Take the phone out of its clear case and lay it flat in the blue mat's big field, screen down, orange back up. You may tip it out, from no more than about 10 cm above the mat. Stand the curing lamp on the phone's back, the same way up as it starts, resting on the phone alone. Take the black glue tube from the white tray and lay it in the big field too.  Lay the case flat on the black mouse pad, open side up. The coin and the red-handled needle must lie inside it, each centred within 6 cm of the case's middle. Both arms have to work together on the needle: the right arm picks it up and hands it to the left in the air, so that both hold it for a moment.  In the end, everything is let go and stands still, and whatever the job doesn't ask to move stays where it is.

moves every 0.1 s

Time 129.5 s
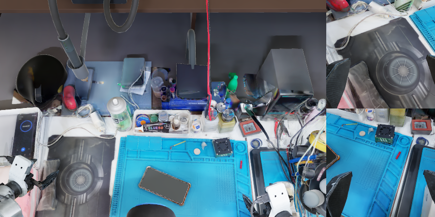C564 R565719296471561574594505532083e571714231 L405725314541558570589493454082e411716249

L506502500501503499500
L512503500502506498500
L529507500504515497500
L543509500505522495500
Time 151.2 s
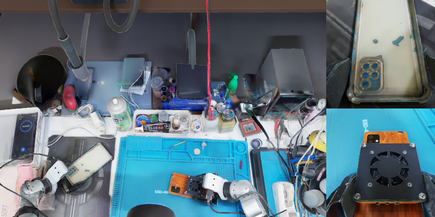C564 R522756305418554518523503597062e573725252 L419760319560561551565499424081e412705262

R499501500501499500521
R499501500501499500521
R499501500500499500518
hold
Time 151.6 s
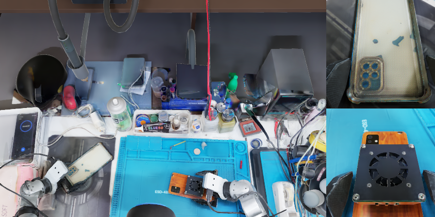C564 R522756305417553518523502597081e573725252 L419760319560561551565499424081e412705262

hold
hold
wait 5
R500496501
R500493500
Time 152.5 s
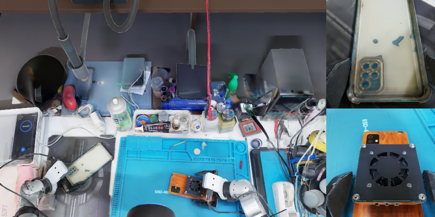C564 R522756305418554518523503597082e573725252 L419760319560561551565499424081e412705262

R500484501
R500475503
R502471512500504500500
R504471521500507499500
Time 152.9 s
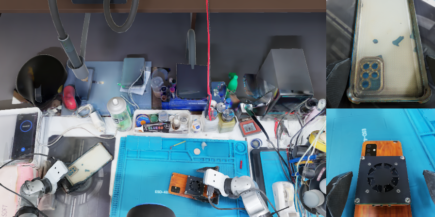C564 R522749308418554519524503597082e574722255 L419760319560561551565499424081e412705262

R508479535499514497484
R512488544498520495484
R514503548495526494470
R516513548493530493478
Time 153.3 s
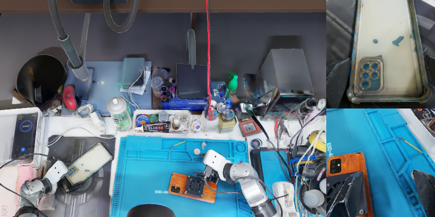C564 R525744324428559537546500589053e574720264 L419760319560561551565499424081e412705262

R515521542493529493475
R515524537494527492485
R512522525495520494489
R509516518497514495495
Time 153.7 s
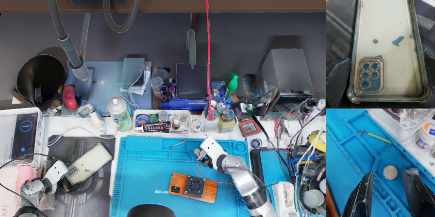C564 R528751336446566551569501572031e570724272 L419760319560561551565499424081e412705262

R507508509499508497500
R504501505500504498500
R503498503
R501497502
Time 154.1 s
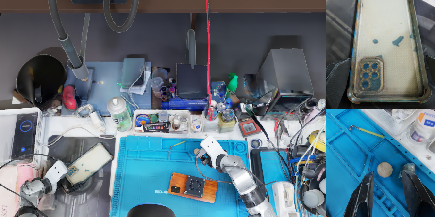C564 R529753337450569553573500569030e569725273 L419760319560561551565499424081e412705262

R500497502
R500497502
R500497502
R500497502
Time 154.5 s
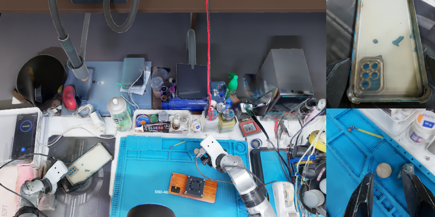C564 R529753337450568553573500568030e569725273 L419760319560561551565499424081e412705262

R500498501
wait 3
R499502501
R498505502
R496511503
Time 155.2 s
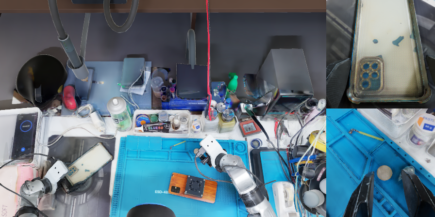C564 R528753338449568553573500569030e569725274 L419760319560561551565499424081e412705262

R496517503
R496519503
R497520503
R499515502
